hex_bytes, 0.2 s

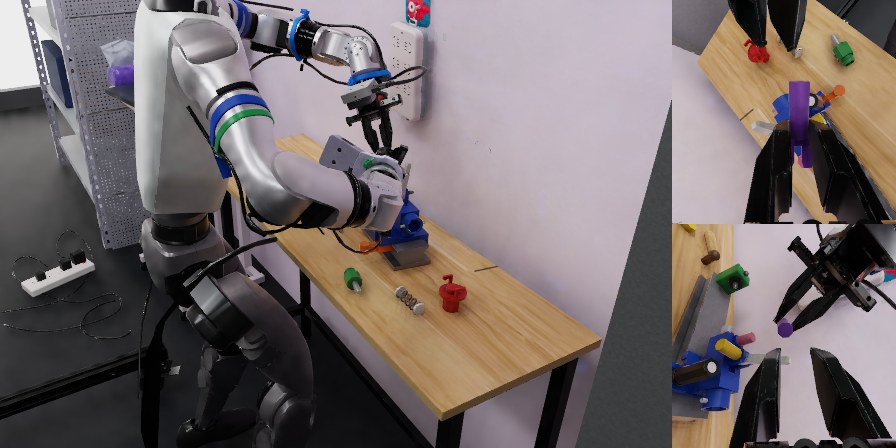R 75 373 888, 10 12 99, 40 -92 7, 22. L 79 384 953, 21 79 -58, -89 40 22, 12. Camera 585, 0 48 88, 100 0 0

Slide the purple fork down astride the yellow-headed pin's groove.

800800800800800800B9A7F97FF8018027FD7F6FFF
